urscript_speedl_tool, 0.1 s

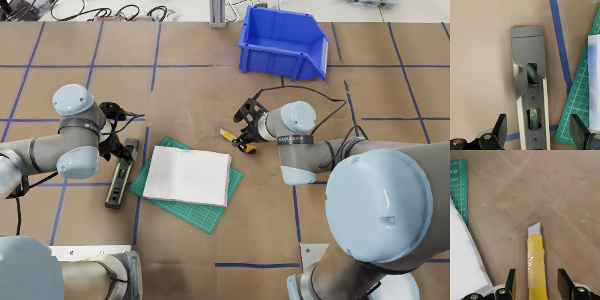R 57 859 461, -40 87 29, 59 0 81, 46. L -311 844 372, 2 100 -1, 98 -2 -21, 67. Camera 916, 1 90 43, 100 -1 0

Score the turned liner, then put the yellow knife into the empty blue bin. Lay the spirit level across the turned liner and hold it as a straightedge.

speedl(in_tool([-0.018, -0.001, 0.024, 0.00, 0.00, 0.00]), a=5) # right
rq_move(125) # right
speedl(in_tool([-0.001, 0.002, 0.050, 0.00, 0.00, 0.00]), a=5) # left
rq_move(76) # left
